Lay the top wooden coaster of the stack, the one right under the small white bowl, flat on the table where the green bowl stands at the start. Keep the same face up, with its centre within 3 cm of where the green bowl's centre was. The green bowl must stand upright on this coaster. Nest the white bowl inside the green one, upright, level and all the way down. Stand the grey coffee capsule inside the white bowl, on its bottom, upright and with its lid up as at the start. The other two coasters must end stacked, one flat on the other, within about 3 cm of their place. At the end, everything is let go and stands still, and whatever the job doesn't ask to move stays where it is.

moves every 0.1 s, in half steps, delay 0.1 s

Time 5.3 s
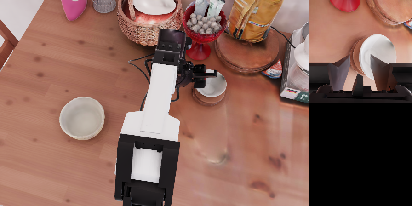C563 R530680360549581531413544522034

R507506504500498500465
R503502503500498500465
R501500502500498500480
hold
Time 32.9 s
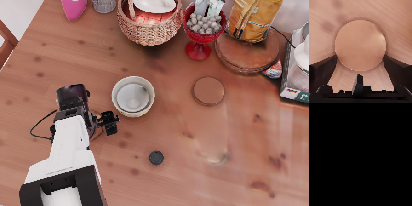C563 R455691327492595530405502468081

R495498503
R495498503
R494498502
R496498501
hold
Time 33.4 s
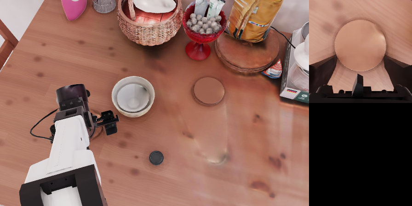C563 R455691327491595531405502468081

hold
R498498501500500500514
R498498501500500500507
R500498500500500500505
R500498500
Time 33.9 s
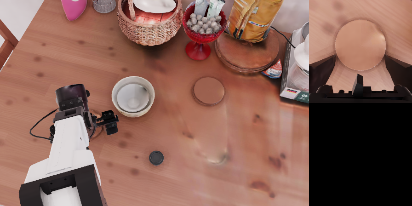C563 R455691327491595531405502468086

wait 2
R501466498
R503434497
R518404512501502498460
R531396523501506496460
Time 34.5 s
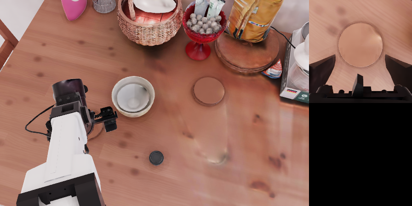C563 R455683328491595531405501469080

R546424533499512490460
R552454538500514485470
R550476538498514486482
R538486527499510490494
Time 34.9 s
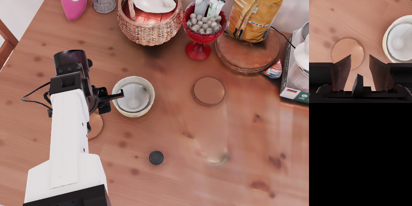C563 R462669336498594533403506475028

R531500523500508492500
R527510522500508494500
R527514524500508494500
R524510520500506494500
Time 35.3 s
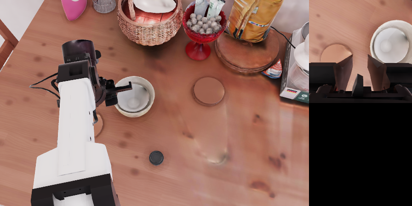C563 R467669340503595533403510480025

R519508518501506496500
R516508512
R516506512501504496500
R516506514
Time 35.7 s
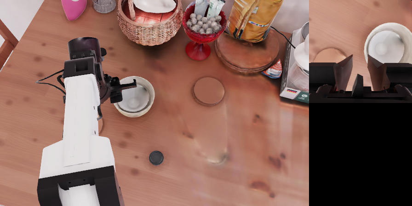C563 R470671343506594532402512483025

R516506514
R515506510501504496500
R510502508
R505500505
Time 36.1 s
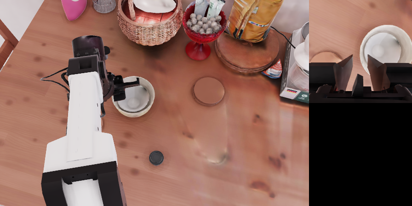C563 R471672345508594532402513484025

R505500503
R504502501
R504502501
hold
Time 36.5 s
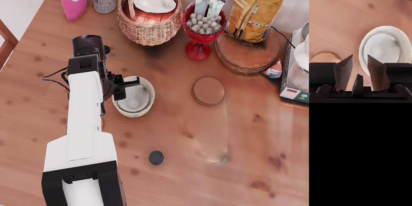C563 R472672345508594533402514485025

hold
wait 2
R501512504
R502522506
R501526504
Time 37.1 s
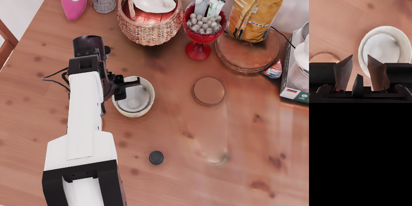C563 R472673345509594533402515485025

R501514504
R499510504
R499512504
R501516504
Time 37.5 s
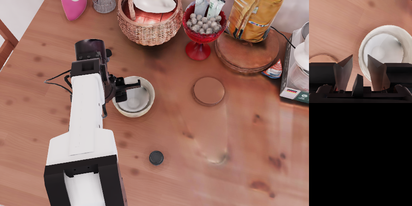C563 R472677346509594533402515485025

R501518502
R501516502
R499510502
R501504502500498500475
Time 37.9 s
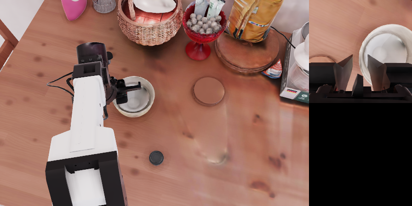C563 R472680346509594533402515485025

R501502502500498500475
R500502500500498500488
hold
hold
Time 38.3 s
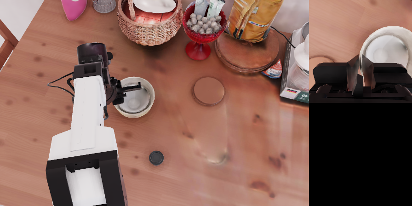C563 R472680347509594533402514485004

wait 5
R493476496
R485452492
R461454477502492499496
R441458474508484500496
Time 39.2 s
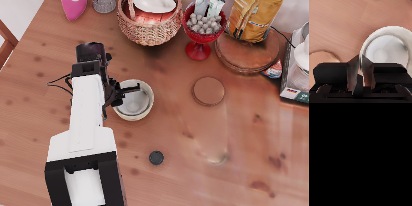C563 R471679344508595529402514483004

R435470474509482502496
R437476476508484500496
R439476475508484500496
R439474475510484499496
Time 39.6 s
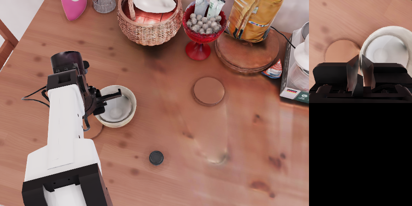C563 R459677336504596529405513472004

R439474475510486499496
R445474480508486500496
R450474484508488500496
R469476494510494499496
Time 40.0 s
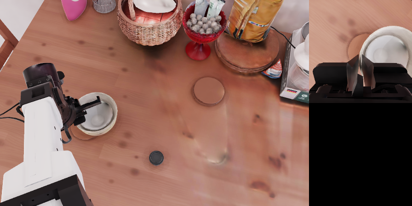C563 R448676329501595530408513462004

R476480496508496500496
R477482500508496500496
R477484500510496499496
R482482503511496501496
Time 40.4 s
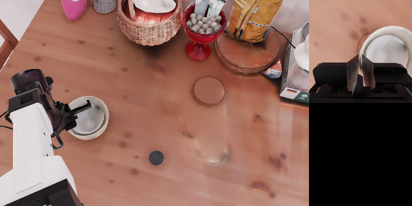C563 R443677326499596529410513458004

R490484509511500501496
R495488514511502501496
R495492514508502500496
R495494512508502500496
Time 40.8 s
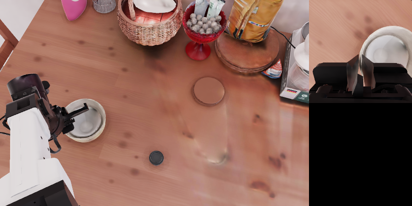C563 R441678325499595531411513456004

R494498510508502500496
R494498510506502500496
R496496507
R495496505
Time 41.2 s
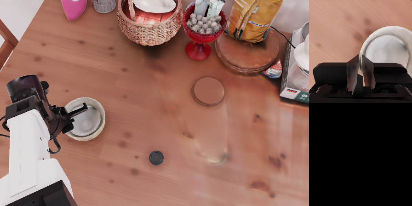C563 R441678326499594533411514457004

R495496505
R495496505
R497496505
R497496503
R497496503
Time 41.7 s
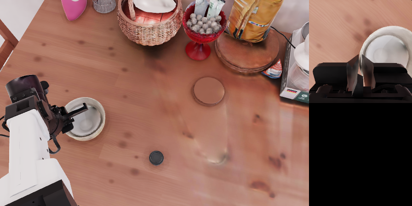C563 R441678326499594533411514458004

R497496503
R499496502
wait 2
R498498501500500500516
R500498500500500500516
R499500498500500500512
R504504493
R504504493
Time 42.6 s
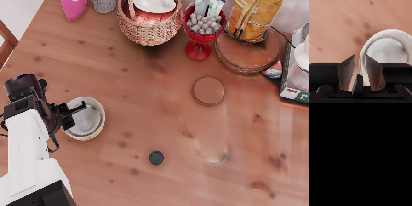C563 R440678327499594535410515458018

R503502495
R501502496
R504474493
R507444488
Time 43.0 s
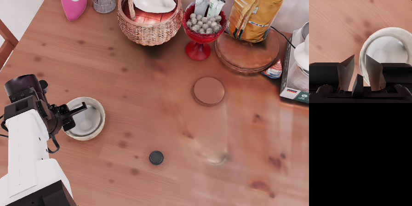C563 R441677326499594534411515458019

R526444481501510504540
R547462473499520504540
R564490470495528505529
R571504470496530507510
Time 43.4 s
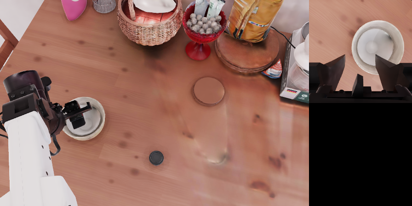C563 R447668322500594534407513465055

R556508479498526507500
R552506480500526508500
R558506476501530510500
R543504484502524508500
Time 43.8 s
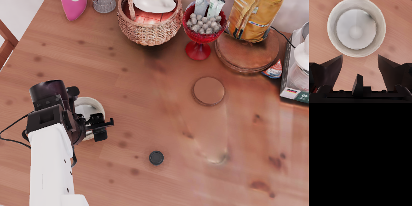C563 R459670317503595532402509482061

R542506487502522508500
R547508483502524508500
R544506486500522506500
R534506489502516506500
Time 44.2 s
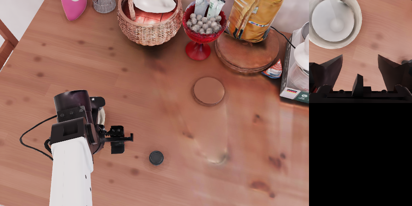C563 R469671313505595532400506497061

R528508488502512506500
R527508491501510504500
R521506494501508504500
R517504495501508504500
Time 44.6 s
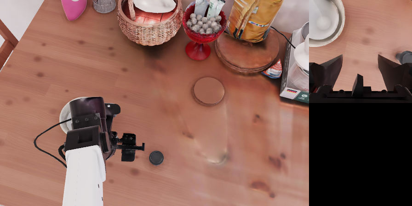C563 R475673310505595531400504505061

R514504496501506504500
R512504497501506502500
R514504496
R514502496501506502500
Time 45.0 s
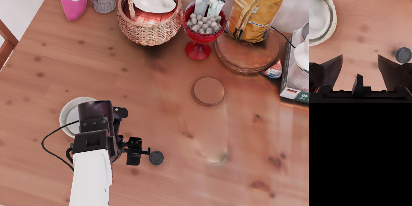C563 R477674309506595531400503509061

R512502497
R504500499
hold
hold
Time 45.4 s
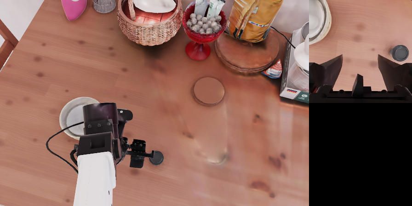C563 R479674308506595531401503511061

hold
R529500498
R559504494
R576504490
R574504490
R560504492
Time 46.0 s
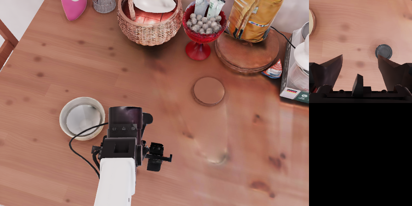C563 R490675306506595531401502514061

R546512496
R537516498
R523512500
R513520503
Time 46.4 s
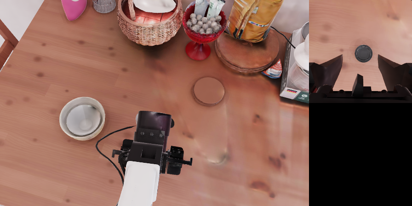C563 R500677305506595531401502514061

R507526504
R505526505
R503514505
R501512504
